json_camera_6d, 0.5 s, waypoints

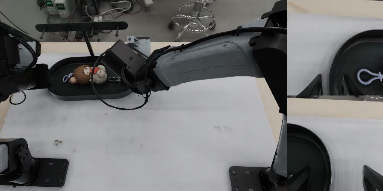R -11 -79 637, -3 -26 96, 100 -6 2, 66. L -309 -66 626, -2 -21 98, 100 -7 1, 27. Camera 554, -1 -50 -86
{"right": {"position": [-0.011, -0.079, 0.637], "rotation": [-0.056, -0.963, -0.262, 0.998, -0.062, 0.015], "gripper": 0.066}, "left": {"position": [-0.309, -0.066, 0.626], "rotation": [-0.065, -0.976, -0.209, 0.998, -0.068, 0.007], "gripper": 0.027}}

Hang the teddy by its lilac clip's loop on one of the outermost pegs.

{"right": {"position": [0.016, -0.096, 0.572], "rotation": [-0.171, -0.864, -0.474, 0.918, -0.315, 0.242], "gripper": 0.069}, "left": {"position": [-0.318, -0.072, 0.598], "rotation": [-0.339, -0.941, -0.013, 0.934, -0.338, 0.113], "gripper": 0.028}}
